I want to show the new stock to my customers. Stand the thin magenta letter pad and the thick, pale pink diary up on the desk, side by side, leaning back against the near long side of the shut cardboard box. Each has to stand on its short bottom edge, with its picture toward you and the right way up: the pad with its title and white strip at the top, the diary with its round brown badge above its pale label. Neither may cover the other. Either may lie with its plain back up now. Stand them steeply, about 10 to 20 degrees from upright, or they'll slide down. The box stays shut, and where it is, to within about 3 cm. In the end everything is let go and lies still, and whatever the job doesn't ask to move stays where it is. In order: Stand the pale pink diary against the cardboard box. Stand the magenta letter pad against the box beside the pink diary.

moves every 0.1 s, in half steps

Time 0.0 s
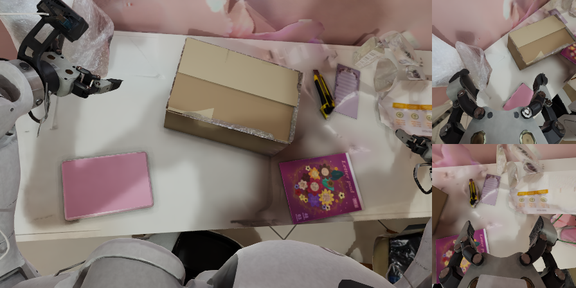C570 R680686323503559580600498497121e643675207 L473650333551557565579499439120e446655225

L508534493495498506460
L517566487489494512460
L519608473480494516460e491482455
L515632466475496522460e481470451
L496650457470500526460
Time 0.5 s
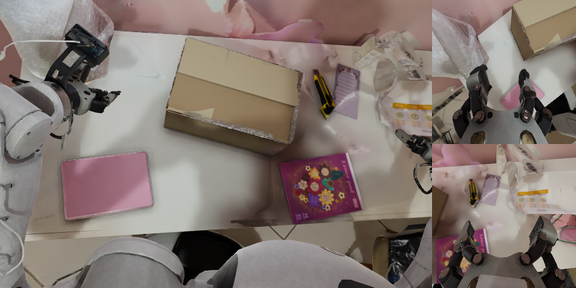C570 R680686323503559580600498497121e643675207 L474672329537572559582504443054e445653219

L484644459471504521460
L470642463474508518460
L465642465478510517467e489486493
L465640467482516516484e491490498
L465642467483522513500
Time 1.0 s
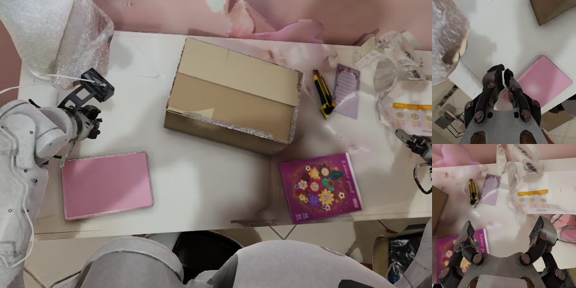C570 R680686323503559580600498497121e643675207 L466707321529587541575507434000e444651217

L476618476490518507500
L485592484493514506500
L497550490497508503500e491492511
L503516495e487488506
hold
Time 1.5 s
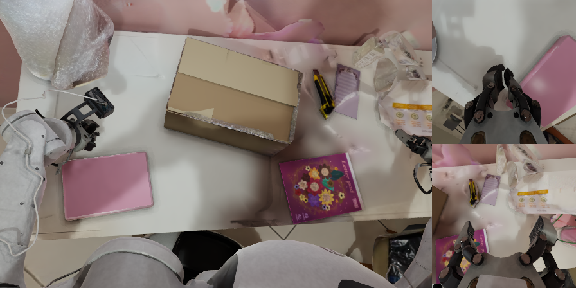C570 R680686323503559580600498497121e643675207 L463722318528589536569507428000e443651219

L501502498
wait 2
L501520498
L502540499
L504538486
L508526477e491484490
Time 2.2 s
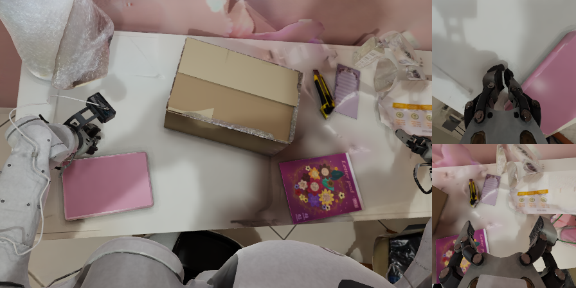C570 R680686323503559580600498497121e643675207 L464728317528589536569507428000e444652217

L506514457499498498500e487474469
L503506441498496501500
L496502437498488501500
L493498440500482500500
L493500435501482502500
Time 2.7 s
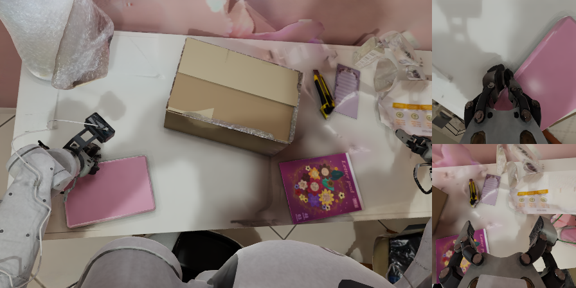C570 R680686323503559580600498497121e643675207 L464729303526589538575506434000e445647205

L497500432499482502500
L498498436500482500500
L499498440500482500500
L498492459498486501500
L497482476498492501500
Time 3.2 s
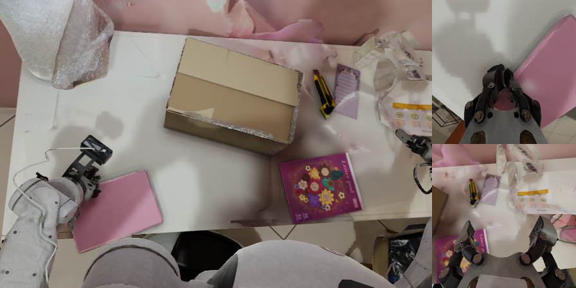C570 R680686323503559580600498497121e643675207 L465728290520589540583506445000e452643191

L495470491510506505500
L496466493519516509500
L495464485524524512500
L492462479529530514500
L488462474530530516500
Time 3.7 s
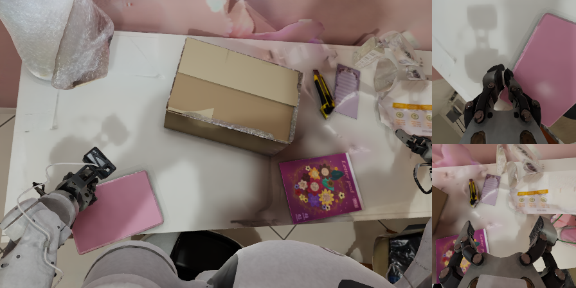C570 R680686323503559580600498497121e643675207 L465719287522581554569526433000e454634182

L483464472528528517500
L478464469530528516500
L473462466532528516500
L465464458533526519540
L459464454535526521540e536466466
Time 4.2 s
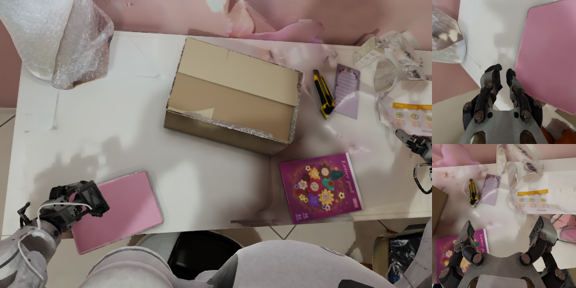C570 R680686323503559580600498497121e643675207 L461709280528565571544557430019e456620175

L453470441538528522540e544482466
L444474437540528524539
L444492423536530525526
L447504413537532527513e525530493
L464530406531534526500e521550500
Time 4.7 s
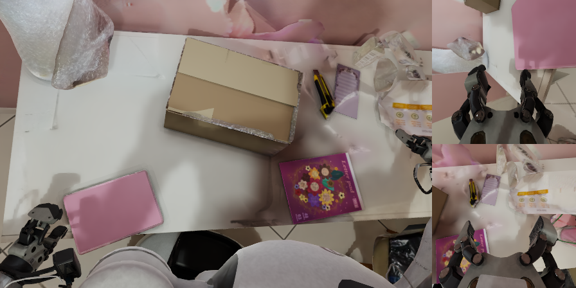C570 R680686323503559580600498497121e643675207 L451706261541544580509585448068e463621171

L479546408526536526500
L507568412521542527500
L528586412517546528500
L538576432510538520500
L537564449505530515500
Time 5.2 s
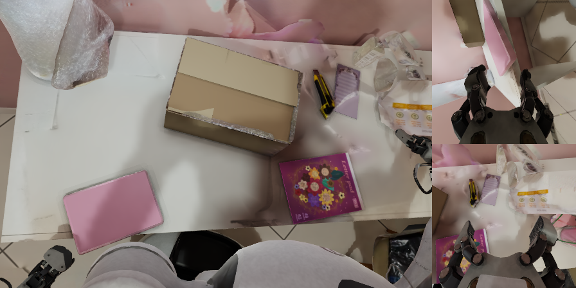C570 R680686323503559580600498497121e643675207 L456722240559543568473590466068e463633175

L522534477504516507500
L507510496
hold
hold
hold
L510508514
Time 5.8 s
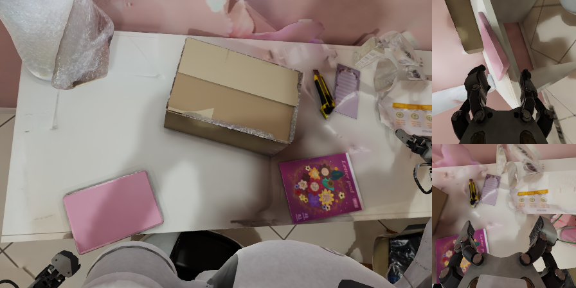C570 R680686323503559580600498497121e643675207 L458725238561544566470590468068e463636176

L522514527503502497500
L532518537505502494500
L535522540505504496500
L530520537505502496500
L527518534505502494500
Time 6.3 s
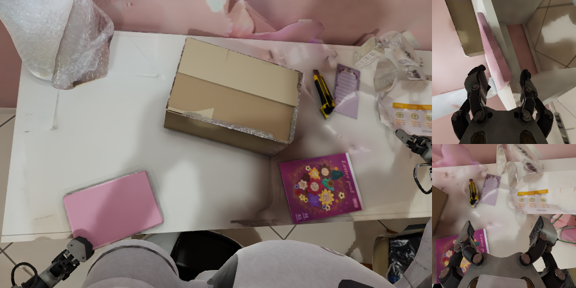C570 R680686323503559580600498497121e643675207 L465730247564539566472592473068e464641179

L516510518501500498460
L507504508500500500460e511512501
L500500500500500500460e510506499
L495498504502498499463
L494500502501498502465
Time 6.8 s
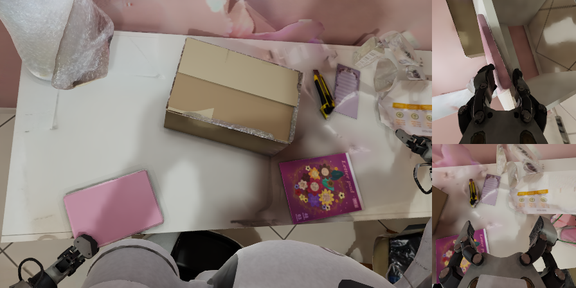C570 R680686323503559580600498497121e643675207 L467730248565538566473593473035e466644180

L494500502501498502465
L496500499500500500465
L496500499
hold
hold
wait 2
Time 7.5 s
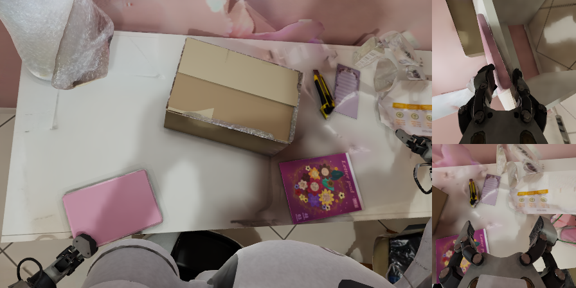C570 R680686323503559580600498497121e643675207 L467730249565538566473593474035e466643179

L499468498
L499434498
L499410498
L502402499501500502470
L511404509499506496474
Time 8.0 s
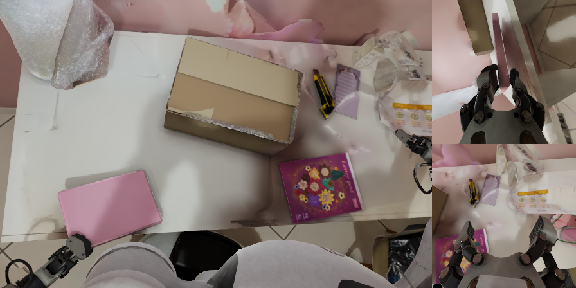C570 R680686323503559580600498497121e643675207 L467713249565538566473592472023e465632173

L519406522497514490477
L545404553496530478478
L564402577492542467478
L579400583490546465490
L584400579488544468490e398478591
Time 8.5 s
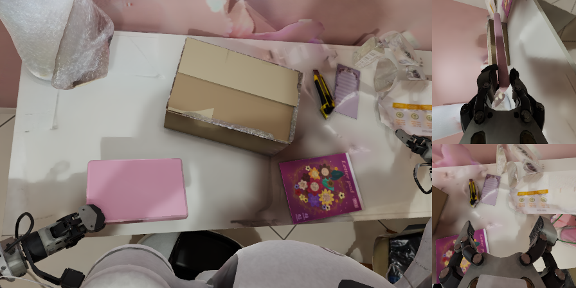C570 R680686323503559580600498497121e643675207 L479689264587525541488594469023e450624182

L590398571485542469490e406474597
L597402559479544471490
L601400552478540475490
L603398553481536478490
L607400545478532483490
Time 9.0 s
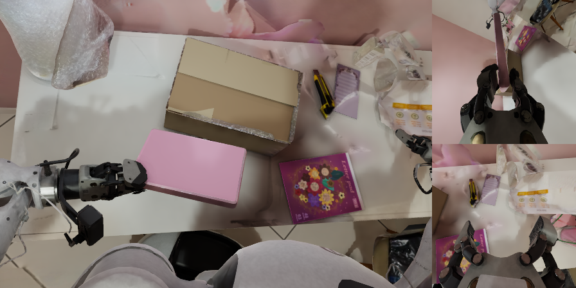C570 R680686323503559580600498497121e643675207 L502665280599510508495587451023e432620206

L610400540475530486490e461482609
L615400531474528491490e470476609
L617406522472526498490
L619412515470522505490
L620414510470518511490
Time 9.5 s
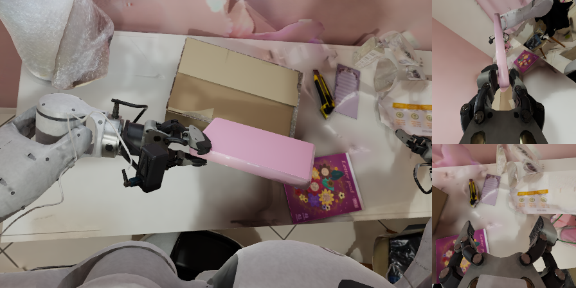C570 R680686323503559580600498497121e643675207 L530643289599507488486570430023e427615233

L609428501475516516490
L598440498478512519490
L582456496480508525490
L574464495483506526490
L565472495485504527490
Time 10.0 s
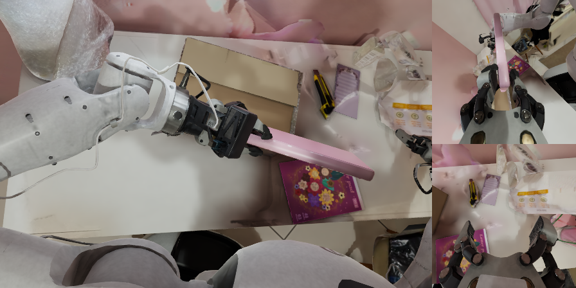C570 R680686323503559580600498497121e643675207 L552632291595525479469548418023e430604256

L559480495488502531490
L549488498489500534490
L546494499490500536490
L539504505492498542490
L533512507491496547490
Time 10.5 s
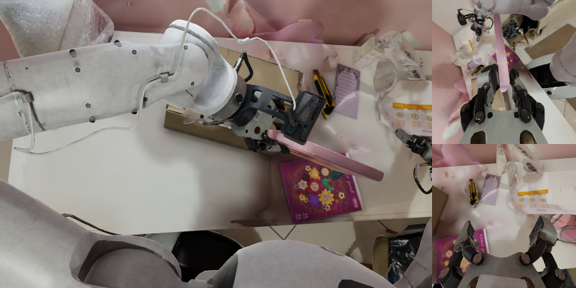C570 R680686323503559580600498497121e643675207 L563632292581554477459524412023e443586272

L523526514493494554490
L514540521495492562490
L498556530497492568490
L485566536500492569490
L469576543502492570490
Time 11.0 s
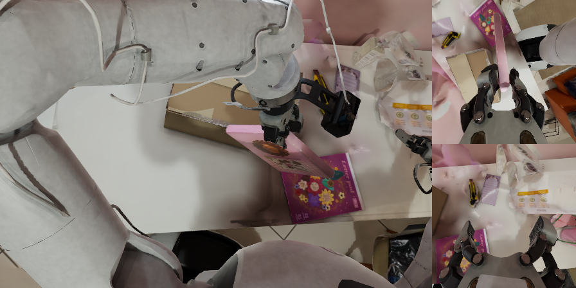C570 R680686323503559580600498497121e643675207 L564645298540589478459496409023e470564282

L459584545505492572490
L447592553505492572490
L437598556505492572490e630522537
L426606561506492571490e622554545
L426610559504494570490
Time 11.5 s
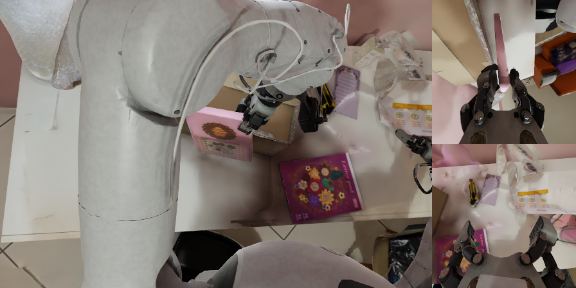C570 R680686323503559580600498497121e643675207 L549668312480597484473479406022e503564289

L430596552503494560490
L436580546504496549490
L462544526504498526490
L485518506500498508490
L494502502
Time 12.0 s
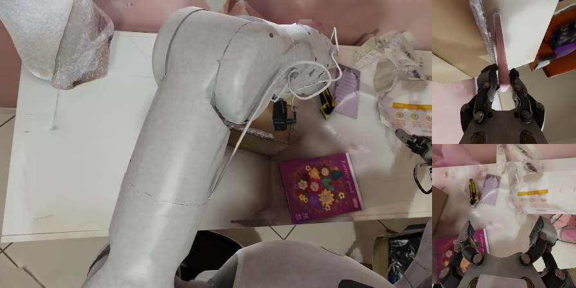C570 R680686323503559580600498497121e643675207 L540681319455588485480474405022e518576294

L494502500
L494502500
L494500500
L496500499
hold
hold
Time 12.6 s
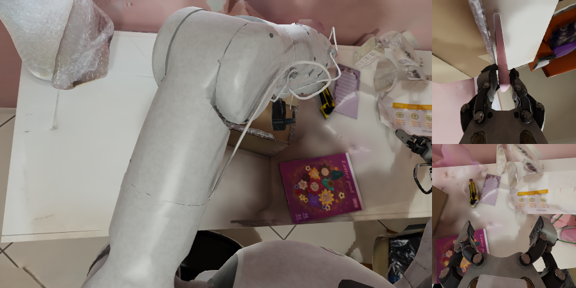C570 R680686323503559580600498497121e643675207 L540681319455588485481474405022e518576294

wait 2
L502504499
L504506499498498501490
L506508498496496501490
L506510500494498502490
L506510500
L502510499e517502495
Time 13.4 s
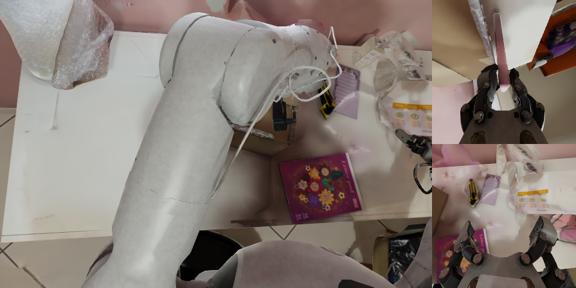C570 R680686323503559580600498497121e643675207 L541683319454587482483471406022e520579294

L500510500e515500494
L499508502
L501508502
L500510500
L500512500
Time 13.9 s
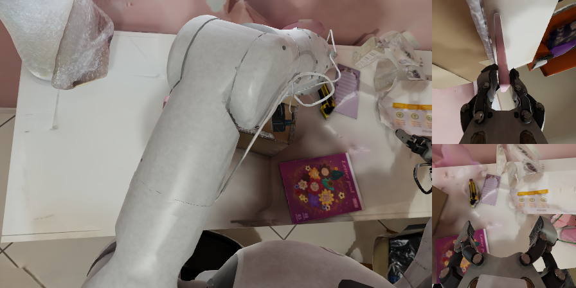C570 R680686323503559580600498497121e643675207 L541685319454587482483471406022e522579294

L500500500
L500500500
hold
hold
hold
L502502506500500500533
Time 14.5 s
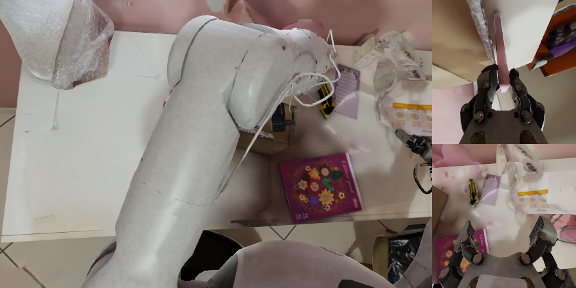C570 R680686323503559580600498497121e643675207 L541685319454587482483471406025e522580294

L501504510500500500533
L503504510500500500527
L503506510500500500508
L515480510
L528454510
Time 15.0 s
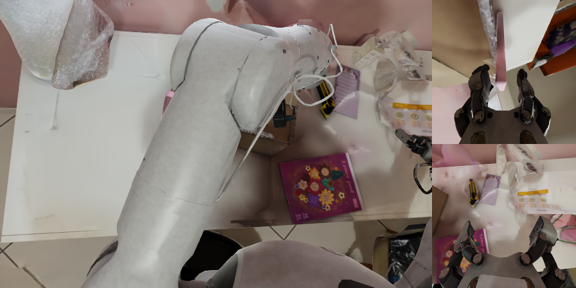C570 R680686323503559580600498497121e643675206 L542682322453586481484471406054e523580293

R517506472499492482478 L542430517
R534510444497486463478 L551420518
R550518414493478448486 L524440512518492497500
R553518403491472440500 L494464502532484497500e499428461
R552518401489468441500 L435466484522486504500e474416460
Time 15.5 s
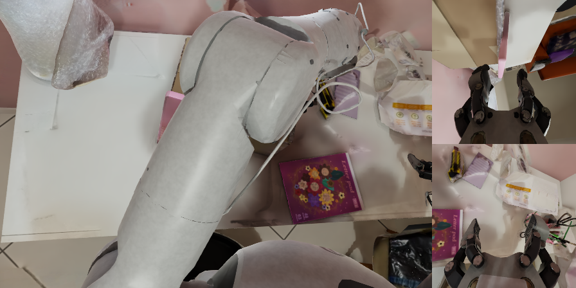C570 R690688307512559580590460516100e650671188 L545668324455589489490483402054e523570288

R543518406487462443500 L389458478511490509500
R536514416483458449500e567418397 L373458473500492508500
R528512425480456452500e577396408 L376460470494494508500
R515508439474450455500 L398466474493496506500
R502510449470448461500 L420470476494496502500
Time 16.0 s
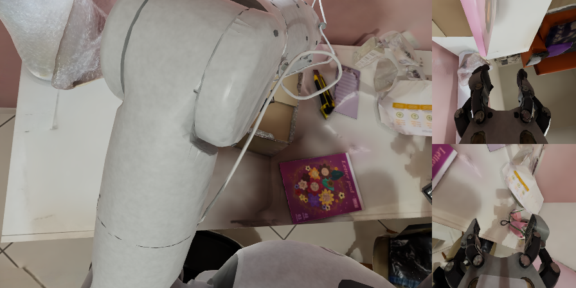C570 R696690289506566575551434555100e666650169 L517659318450585487496483402054e509556282

R491504471466448468500e582374501 L460484485
R480504487461450474500e587356533 L488494495
R473504500463458482500
R471508507467468487500
R481504508478480490500 Le511496495
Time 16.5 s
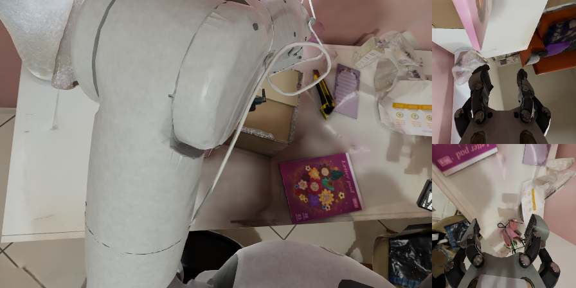C570 R689690289494584554515447584100e683616180 L514657317450585485497482402054e506554280

R499502498483488491500e514382563 Le513496494
R486512502482486495500
R476512511479482494500
R454520526466476489500
R435526540456472484500
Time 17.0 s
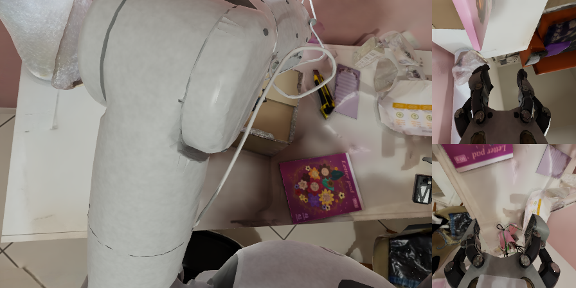C570 R682692293494594533498467594100e681593204 L514657317450585486497482402054e507553280

R421540550453470481500
R420554553454476478500
R419572551459482473500e392504691
R419582549463484467500e371530676
R429602536467488458500
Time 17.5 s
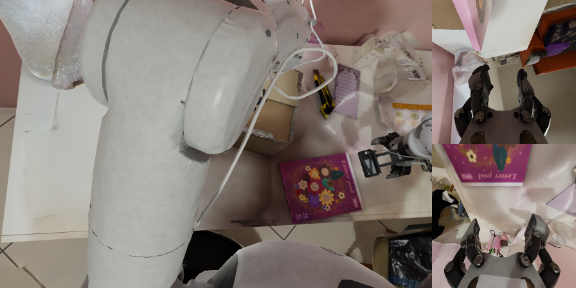C570 R663707305515599497480506598100e658591247 L514657317450585485497482402054e507553280

R432614531474492454500
R440608516482494460500
R454594507490496465500e378594559
R483554499494498481500e425552528
R497518503498496492500
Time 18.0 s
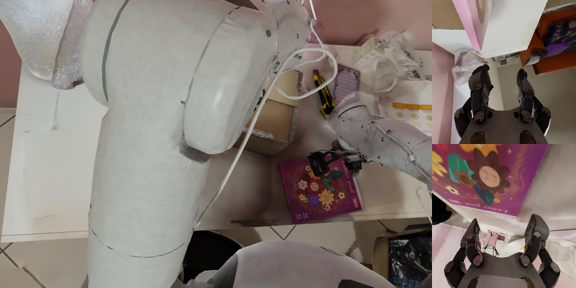C570 R653728308541590487481523596100e633611265 L514657317450585485497482402054e507553280

R507498504
hold
hold
hold
R501506498
R499510498
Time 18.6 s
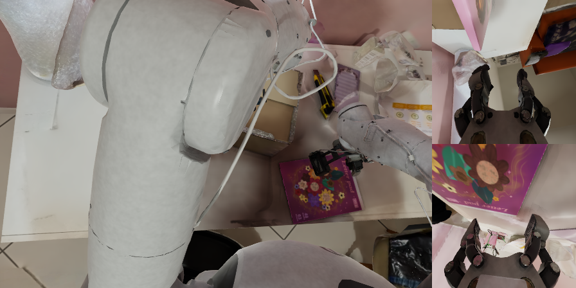C570 R653728309542590487481523596100e632611266 L514657317450585485497482402054e507553280

R500512500
R501512502e475504505
R501514502e469504507
R505510503
R504510501
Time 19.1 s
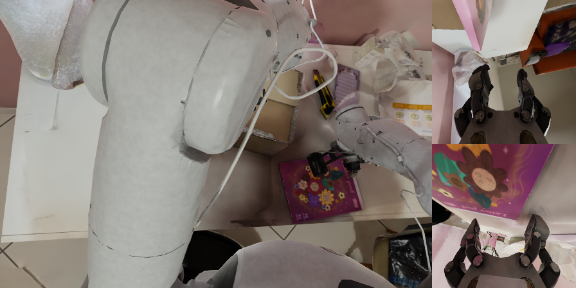C570 R653731309542590487481523596100e629613266 L514657317450585485497482402054e507553280

R500512500
R500500500
R500500500
hold
hold
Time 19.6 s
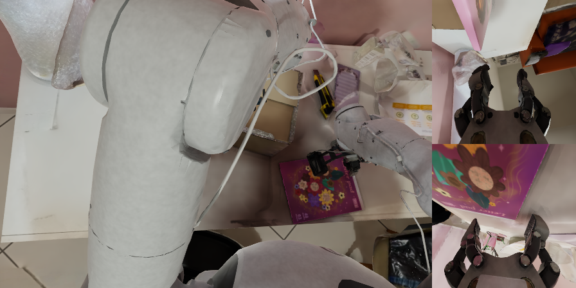C570 R653731309542590487481523596099e628613266 L514657317450585485497482402054e507553280

hold
R502504491
R504506484
R504506478
R504504472e490484503
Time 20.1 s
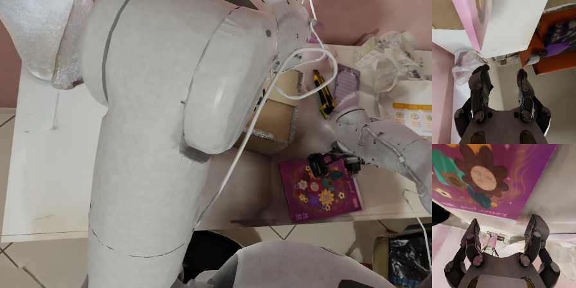C570 R654731308542590488481521596100e629612266 L514657317450585485497482402054e507553280

R504504470498502499500e486484502
R504502470495502497500
R504502472496506499500
R506502471494508500500
R506502471494508500500
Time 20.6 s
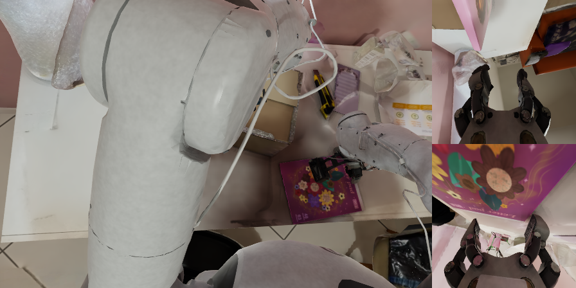C570 R655731303542589485485523596100e627610267 L514657317450585485497482402054e507553280

R506502471493508498500
R506502471491510498500e490502503
R506502471492508500500e490502501
R507502473494508500500
R505502469494508500500
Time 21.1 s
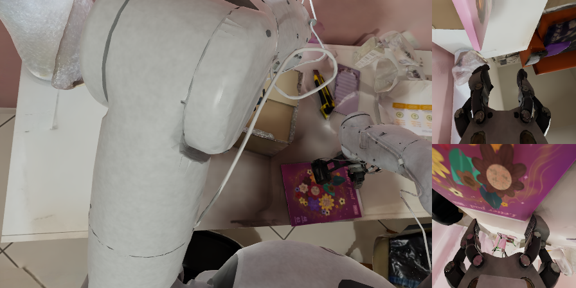C570 R656730299542588478492527596100e627609267 L514657317450585485497482402054e507553280

R505504469496508499500
R505504469496508499500
R505504469496508501500
R505504469498510501500
R503504468498510501500
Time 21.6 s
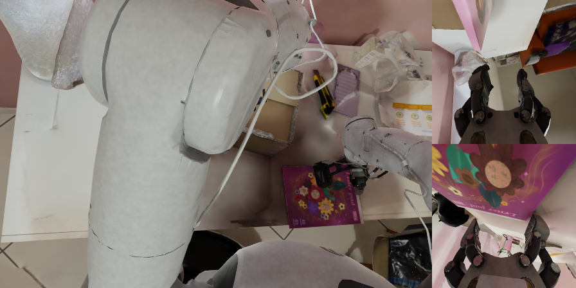C570 R657730294540588475499528596100e628608267 L514657317450585485497482402054e507553280

R503504468496508501500
R504504470496508501500
R504504470498508499500
R503504468498508499500
R501504466496510501500
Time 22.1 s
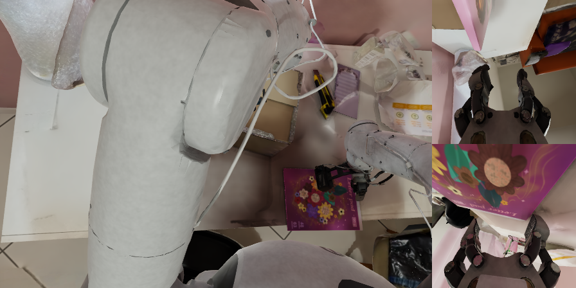C570 R658730289539588473505528596100e629607266 L514657317450585485497482402054e507553280

R501504468496510501500
R500500500500500500500
R500500500500500500500
hold
hold
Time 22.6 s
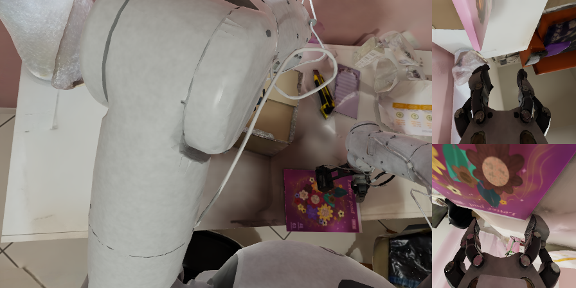C570 R658730289539588472507528596100e629606266 L514657317450585485497482402054e507553280

R497502490
R497504484497502503500
R498502478497504503500
R499504475496508501500
R500504471496508501500
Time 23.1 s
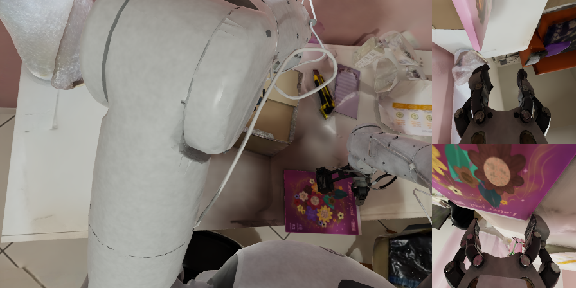C570 R658730286537588470509528595100e630606266 L514657317450585485497482402054e507553280

R500504471498508501500
R501504466498508501500
R500500500500500500500
R500500500500500500500
R499504504
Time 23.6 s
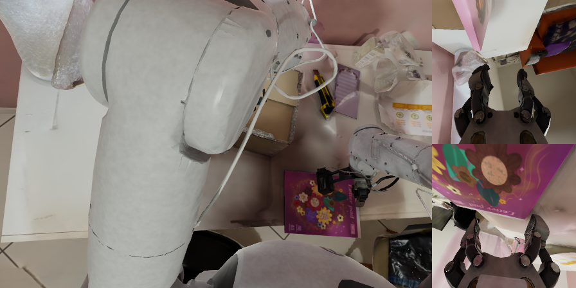C570 R658730285536588470512528595100e630605266 L514657317450585485497482402054e507553280

R499502504
R500500506
R500502494
R502502487498500501500
R502502479496504501500
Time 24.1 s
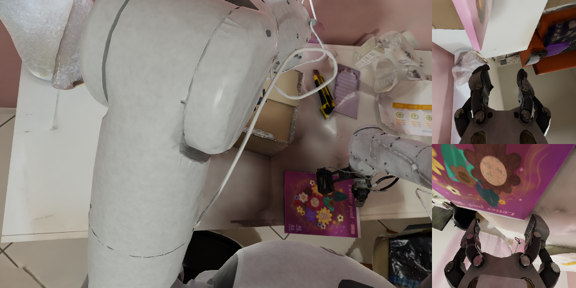C570 R658730285536588470512528595100e630605266 L514657317450585485497482402054e507553280

R501502475496508501500
R500502479498506499500
R501490489
R498476494
R501478502
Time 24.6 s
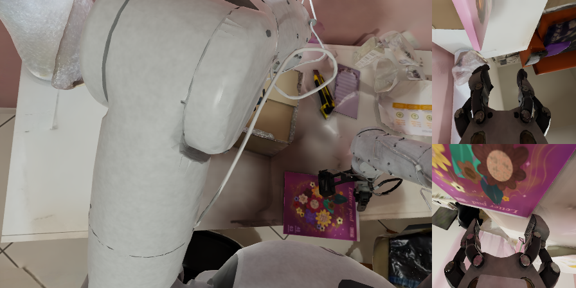C570 R658728282535588467515529594100e631602265 L514657317450585485497482402054e507553280

R502490506
hold
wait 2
R506478492508500512500
R512456484514502525500
R524426468524504539500
